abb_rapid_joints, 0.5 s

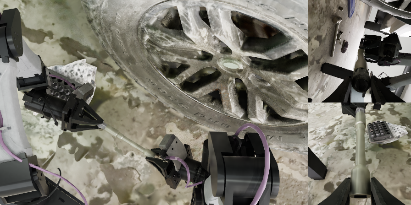R joints 31 149 43 63 -58 -26, 230 74 234, -11 93 -36, 98 3 -20, 21. L joints 45 162 71 -70 59 59, 224 247 245, 25 -96 -16, 30 -8 95, 21. Camera 68 -33 1138, 30 19 -93, 54 -84 0
T_ROB_R: MoveAbsJ [30.9,148.9,42.6,63.4,-58.3,-26.2], vmax, fine, tool0;
T_ROB_R: g_MoveTo 21.4;
T_ROB_L: MoveAbsJ [44.5,162.2,70.6,-70.3,59.0,58.5], vmax, fine, tool0;
T_ROB_L: g_MoveTo 20.6;

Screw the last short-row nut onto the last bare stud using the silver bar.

T_ROB_R: MoveAbsJ [30.9,149.0,42.6,63.4,-58.2,-26.2], vmax, fine, tool0;
T_ROB_R: g_MoveTo 0.0;
T_ROB_L: MoveAbsJ [42.9,162.3,68.4,-67.1,61.9,57.5], vmax, fine, tool0;
T_ROB_L: g_MoveTo 0.0;
